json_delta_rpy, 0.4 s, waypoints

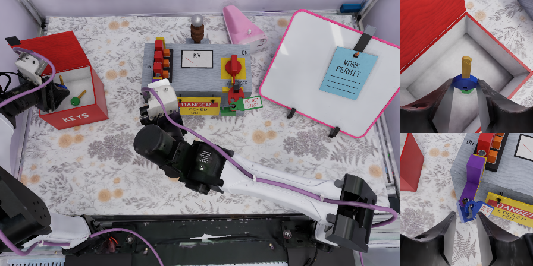R 291 112 245, 89 29 -35, 31 -95 0, 26. L 403 398 157, 72 -48 -50, -55 -84 1, 25. Camera 22 27 893, 31 -1 -95, -3 -100 0

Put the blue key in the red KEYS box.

{"right": {"position": {"x": 0.1, "y": 0.2, "z": -0.1}, "rotation": {"roll": 0.0, "pitch": 0.1, "yaw": 0.0}, "grip": 0.35}, "left": {"position": {"x": 0.7, "y": 0.9, "z": 0.6}, "rotation": {"roll": 0.1, "pitch": -0.3, "yaw": 0.1}, "grip": 0.20}}
